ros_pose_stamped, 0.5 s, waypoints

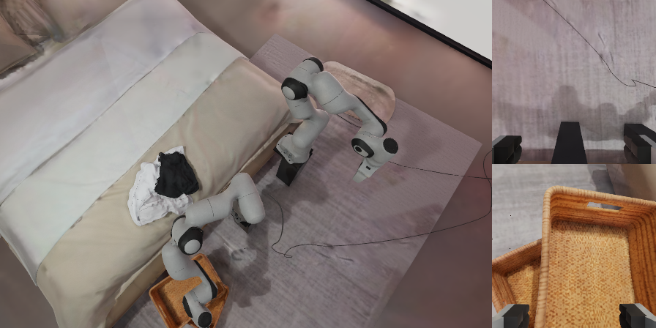R 142 -856 352, -26 -22 -94, -96 19 22, 69. L 333 256 764, 0 -2 -100, 4 -100 2, 78. Camera 184 -469 2010, -24 26 -94, 74 67 0
right_pose: {position: {x: 0.1424, y: -0.8558, z: 0.3517}, orientation: {x: 0.637, y: -0.751, z: 0.001, w: 0.172}}
right_gripper: {position: 0.0686}
left_pose: {position: {x: 0.3330, y: 0.2555, z: 0.7637}, orientation: {x: 1.000, y: 0.021, z: 0.002, w: 0.012}}
left_gripper: {position: 0.0780}

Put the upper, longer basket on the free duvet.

right_pose: {position: {x: 0.1700, y: -0.8667, z: 0.2527}, orientation: {x: 0.638, y: -0.770, z: -0.004, w: -0.003}}
right_gripper: {position: 0.0701}
